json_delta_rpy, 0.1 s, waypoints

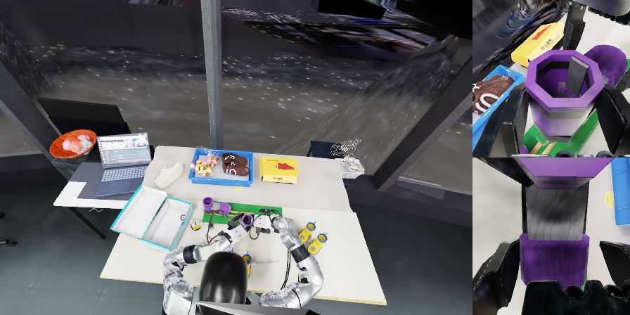R 363 -101 125, 43 56 -71, 87 -2 50, 69. L 332 -43 165, 80 -58 -14, -57 -65 -51, 50. Camera -85 -15 1019, 67 5 -74, 11 -99 3

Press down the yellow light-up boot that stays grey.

{"right": {"position": {"x": -3.0, "y": -5.4, "z": -2.1}, "rotation": {"roll": -0.3, "pitch": 0.9, "yaw": -0.4}, "grip": 0.84}, "left": {"position": {"x": 2.8, "y": 2.9, "z": 1.6}, "rotation": {"roll": -0.2, "pitch": -0.3, "yaw": 0.7}, "grip": 0.12}}
